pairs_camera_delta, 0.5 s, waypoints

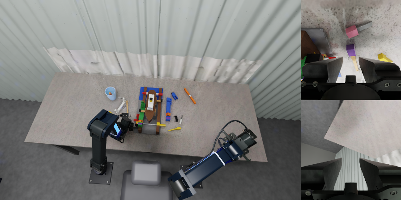R 451 231 850, 52 12 85, -51 -75 42, 37. L -170 177 1185, 4 -14 99, -100 -6 3, 36. Camera 1173, 0 -47 -88

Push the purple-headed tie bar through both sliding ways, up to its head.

R: position x=+0 y=+0 z=+0 rotation rx=-0.1 ry=+0.0 rz=-0.2 grip=+1 | L: position x=+2 y=+4 z=+33 rotation rx=+0.0 ry=+0.0 rz=-0.1 grip=-1
